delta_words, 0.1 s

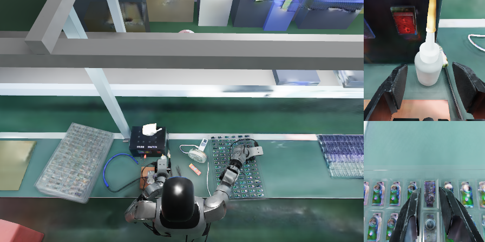R 434 1165 420, 66 75 8, 6 5 -100, 21. L -93 1136 385, 1 42 91, 100 1 -1, 55. Camera 1186, 1 87 50, 100 -1 0

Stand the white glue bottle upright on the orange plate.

R tipaway 0 close 1 L left 2 down 3 away 9 tipaway 0 close 1
